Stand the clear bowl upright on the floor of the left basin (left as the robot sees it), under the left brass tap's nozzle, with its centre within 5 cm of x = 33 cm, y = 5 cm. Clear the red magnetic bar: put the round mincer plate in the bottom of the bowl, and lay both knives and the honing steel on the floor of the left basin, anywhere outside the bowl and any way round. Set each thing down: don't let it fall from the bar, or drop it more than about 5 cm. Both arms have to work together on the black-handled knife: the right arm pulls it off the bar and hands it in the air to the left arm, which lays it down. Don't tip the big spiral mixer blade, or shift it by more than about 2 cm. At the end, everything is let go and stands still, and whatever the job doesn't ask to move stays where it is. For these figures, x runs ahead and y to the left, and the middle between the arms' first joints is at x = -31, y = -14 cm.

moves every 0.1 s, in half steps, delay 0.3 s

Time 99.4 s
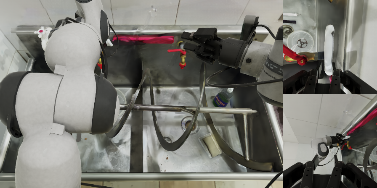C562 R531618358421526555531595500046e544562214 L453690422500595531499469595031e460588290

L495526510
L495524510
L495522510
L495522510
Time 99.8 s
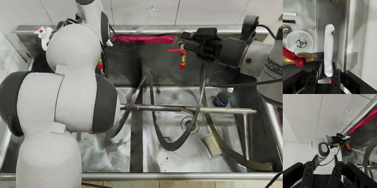C562 R531618358421526555531595500046e544562214 L454692422500595532499468595031e460588290

L495522508
L495520508
L496516508
L498510505
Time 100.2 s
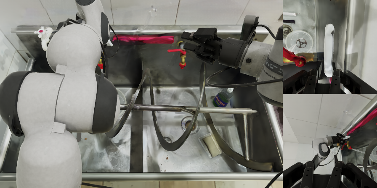C562 R531618358421526555531595500046e544562214 L453693422500595532499468595031e460589290

L500504504
hold
L501496502
L501494502
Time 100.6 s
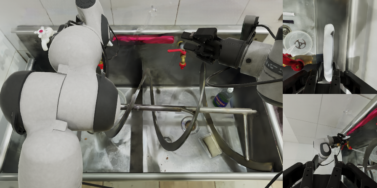C562 R531618358421526555531595500046e544562214 L453695423500595533500467595031e460590291

L500494500
L500494500
L500494500
L500494500
L502494499
L502494499
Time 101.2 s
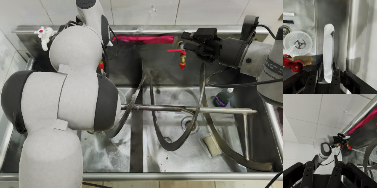C562 R531618358421526555531595500046e544562214 L453695423500595533500467595031e460590292

L502496499
hold
hold
L499498498500500500468
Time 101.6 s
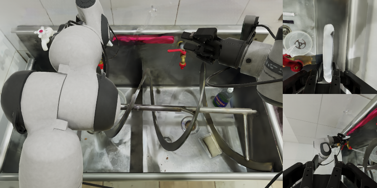C562 R531618358421526555531595500046e544562214 L453695423500595532500468595031e460590292

L499498498500500500468
L501498497500500500472
L500502496498500501477
L500502496498500501477
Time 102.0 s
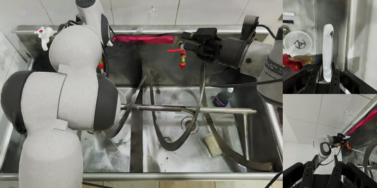C562 R531618358421526555531595500046e544562214 L453694424500595533500467595025e460590292

L500502496498500501477
L500502496
L500502496
L500502496
L500502496
L500502496
L500502496
L500502496
L500502496
L499500492
L500500487
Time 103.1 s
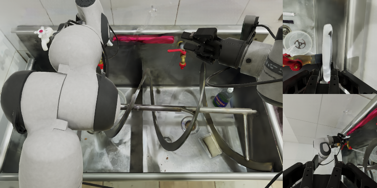C562 R531618358421526555531595500046e544562214 L453694424500595532500468595023e460590292

L500496477
L500492466
L500478453
L499460445
L497428446
L492404443
L489386431505500502479
L488374423505500502479
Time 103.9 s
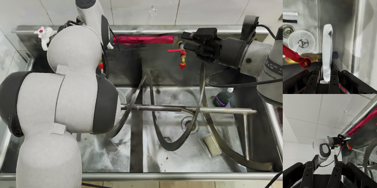C562 R531618358421526555531595500046e544562214 L454694418501595530500470595022e460587289

L482378406503508501479
L475386392501514502490
L465412389499522503490
L460432393499528503490
